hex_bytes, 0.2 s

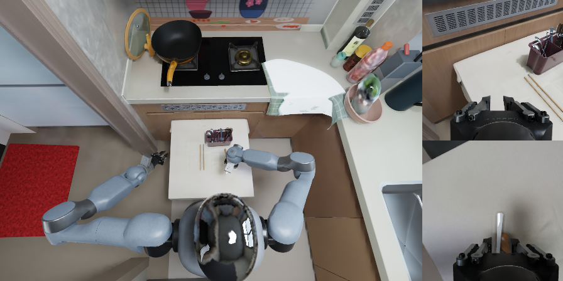R 141 1349 309, 0 100 0, -91 0 42, 27. L -279 1201 366, 33 71 63, 88 0 -47, 23. Camera 1416, 1 94 35, 100 -1 0

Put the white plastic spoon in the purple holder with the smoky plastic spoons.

8448098918067F4852BAE800800800800800800C57
